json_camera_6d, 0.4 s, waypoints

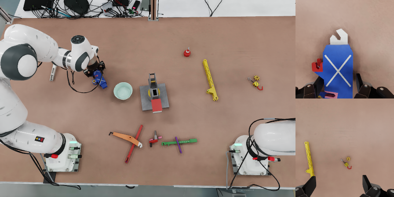R 674 -396 744, 4 35 93, 100 -3 -3, 89. L -342 -164 1210, 2 37 93, 85 -49 17, 64. Camera 1060, -3 -38 -93
{"right": {"position": [0.674, -0.396, 0.744], "rotation": [-0.019, -0.935, 0.354, 0.999, -0.033, -0.034], "gripper": 0.089}, "left": {"position": [-0.342, -0.164, 1.210], "rotation": [-0.519, -0.789, 0.328, 0.854, -0.490, 0.174], "gripper": 0.064}}

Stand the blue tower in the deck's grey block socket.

{"right": {"position": [0.674, -0.396, 0.744], "rotation": [-0.019, -0.935, 0.354, 0.999, -0.033, -0.034], "gripper": 0.089}, "left": {"position": [-0.343, -0.164, 1.208], "rotation": [-0.519, -0.786, 0.334, 0.854, -0.488, 0.178], "gripper": 0.007}}
